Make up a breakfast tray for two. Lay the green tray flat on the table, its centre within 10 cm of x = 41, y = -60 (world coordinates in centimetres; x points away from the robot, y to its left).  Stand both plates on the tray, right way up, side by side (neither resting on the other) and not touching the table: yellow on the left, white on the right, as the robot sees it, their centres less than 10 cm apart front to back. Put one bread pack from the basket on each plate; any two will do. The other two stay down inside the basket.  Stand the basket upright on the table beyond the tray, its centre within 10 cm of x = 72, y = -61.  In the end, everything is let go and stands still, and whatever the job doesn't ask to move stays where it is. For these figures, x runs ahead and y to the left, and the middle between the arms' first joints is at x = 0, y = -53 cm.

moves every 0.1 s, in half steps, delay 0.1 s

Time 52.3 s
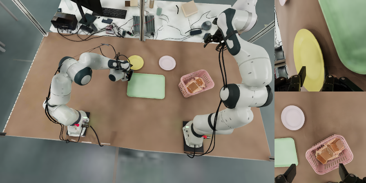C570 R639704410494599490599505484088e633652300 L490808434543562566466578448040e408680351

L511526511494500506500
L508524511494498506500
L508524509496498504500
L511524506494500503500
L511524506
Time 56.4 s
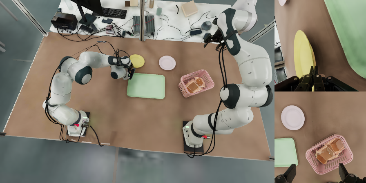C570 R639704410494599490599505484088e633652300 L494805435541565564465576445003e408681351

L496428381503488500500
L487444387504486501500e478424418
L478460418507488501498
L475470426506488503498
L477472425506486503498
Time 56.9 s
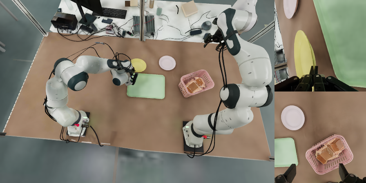C570 R639704410494599490599505484088e633652300 L497795414537567565469575441003e407669338

L484472415507486501498
L488472428507488501498
L491472422508488500498
L488474419508488500498
L490476412508486500498
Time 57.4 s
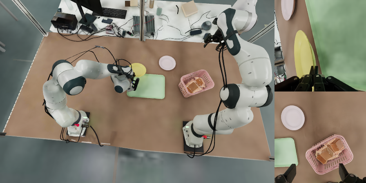C570 R639704410494599490599505484088e633652300 L498795400532567567472574439002e407665331

L488476428508488500498
L490478426508488500498
L488480425507488499498
L490484418507486499498
L489482432507490499498
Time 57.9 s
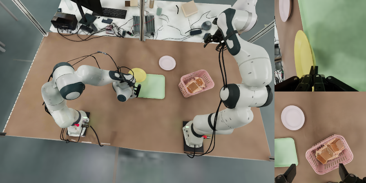C570 R639704410494599490599505484088e633652300 L499796385527567569476574437002e409663325

L491492431509490497498
L491500436509490497498
L491506442507490496498
L495508446506490494498
L495508460506492494498
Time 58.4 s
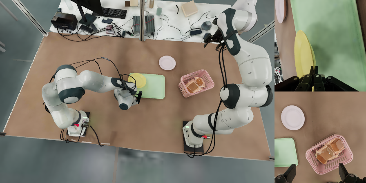C570 R639704410494599490599505484088e633652300 L499799370523567571477574437002e411663321

L496514479506492494498
L496518490506494494498
L496520499506494494498
L497518500506494494498
L504512501504496493498
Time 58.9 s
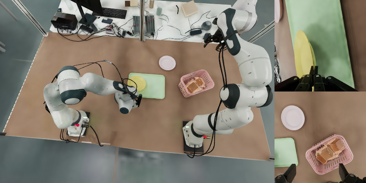C570 R639704410494599490599505484088e633652300 L498802366521567571478574437002e413664320

L508508503506498492498
L513506504506498492498
L514508506506498492498
L517506506507500490498
L517502506507500490498
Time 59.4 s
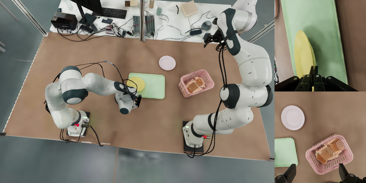C570 R639704410494599490599505484088e633652300 L497806366520567571478574436002e415666321

L516500504506500492498
L516498504506500492498
L514498506506500492498
L514498506506500492498
L514498506506500492498
L514498506506500492498
L514498506506500492498
L513498504504500493498
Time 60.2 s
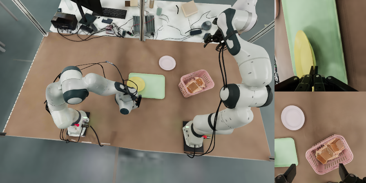C570 R639704410494599490599505484088e633652300 L498806366521566572480575437002e416666321

L510498502504500496498
L508496500
L506494500
L506492500
L503492500
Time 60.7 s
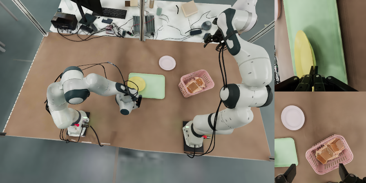C570 R639704410494599490599505484088e633652300 L499807366521565573481576438002e417667321

L503492500
L503494500
L503494500
L503494500
L503494500
L503494500
L501494501
L500494500
L499496501
L499496501
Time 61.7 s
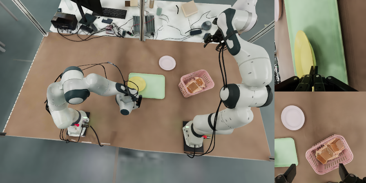C570 R639704410494599490599505484088e633652300 L499806366522565573481576438002e417667321

L499496501
R483524503507492496500 L499500501
R466548508513484493500 L499504501
R450570509517476489500 L499508501
R443582497519470485491 L497508500500500500540
R445584487520468480491 L497508500500500500540
R448580481521468479492 L499504501500500500540
